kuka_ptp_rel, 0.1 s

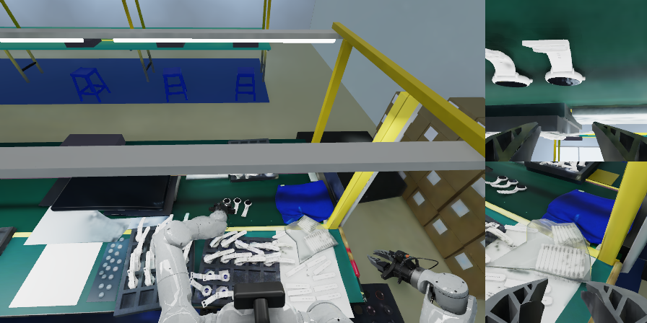R joints -146 -46 170 -101 33 26 78, 257 -511 273, 72 39 -57, 49 -87 3, 32. L joints -3 -71 52 -71 49 17 -24, 665 122 75, 84 -10 -53, 12 99 0, 40. Camera -82 51 1178, 71 -3 -71, -3 -100 1

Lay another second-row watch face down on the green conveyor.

R: GRIP(31.7)
L: PTP_REL {A1 0.10, A2 -0.06, A3 0.01, A4 0.06, A5 -0.02, A6 0.00, A7 0.02}
L: GRIP(40.5)
